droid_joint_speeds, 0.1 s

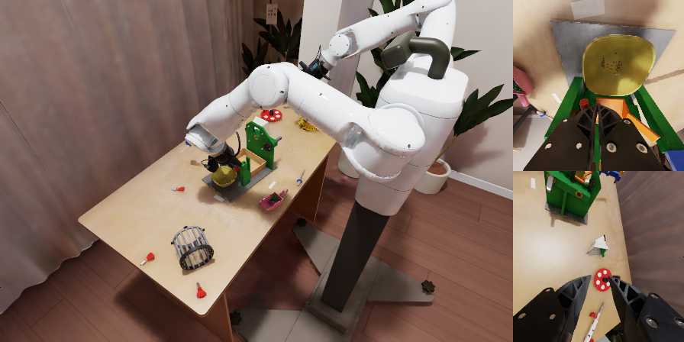R joints 68 -26 -92 -106 43 1 23, 470 -321 222, 54 32 -78, 84 -16 52, 30. L joints -13 -96 104 -60 58 33 55, 490 101 83, -8 -48 -87, 99 -10 -4, 3. Camera -54 745 856, 41 -59 -69, -82 -57 0

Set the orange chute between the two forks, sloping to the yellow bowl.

[0.00, 0.00, 0.00, 0.00, 0.00, 0.00, 0.00, 0.67, -0.14, -0.14, 0.06, -0.28, 0.02, -0.01, -0.28, 1.00]
